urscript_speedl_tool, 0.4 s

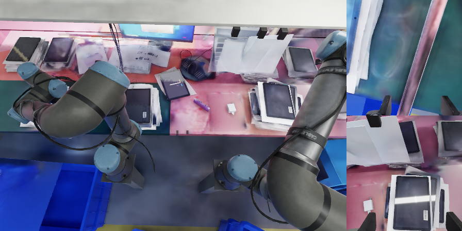R 616 506 499, 4 86 50, 100 0 -8, 88. L -594 885 500, 0 100 0, 98 0 22, 65. Camera 1790, 2 89 46, 100 -2 0

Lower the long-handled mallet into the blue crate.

speedl(in_tool([0.000, 0.000, 0.000, 0.00, 0.00, 0.00]), a=5) # right
rq_move(0) # right
speedl(in_tool([0.246, 0.083, 0.008, 0.00, 0.00, 0.46]), a=5) # left
rq_move(65) # left
